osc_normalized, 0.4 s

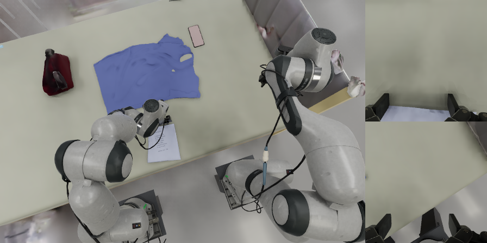R 319 -498 377, 0 0 -100, -57 -82 0, 88. L 424 31 -1, 1 0 -100, -6 -100 0, 89. Camera 76 3 1226, 25 -9 -96, -32 -95 0

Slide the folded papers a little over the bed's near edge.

[0.000, 0.000, 0.000, 0.000, 0.000, 0.000, -0.98, -0.110, 0.023, -0.014, 0.001, -0.002, 0.109, -1.00]
